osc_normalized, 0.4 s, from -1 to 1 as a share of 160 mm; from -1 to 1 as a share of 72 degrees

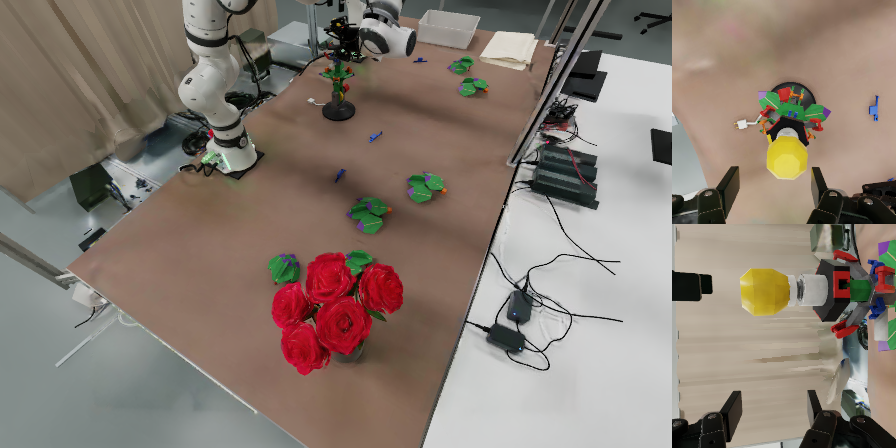R 211 -128 370, -96 19 -21, 21 -3 -98, 59. L 178 -17 434, -3 0 -100, 93 -36 -3, 63. Camera 859 -1159 866, -32 51 -80, 86 50 -3

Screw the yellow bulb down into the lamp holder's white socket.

[-0.003, 0.001, -0.001, 0.002, -0.004, -0.004, -0.36, 0.003, -0.002, 0.003, -0.002, 0.000, -0.002, -0.43]
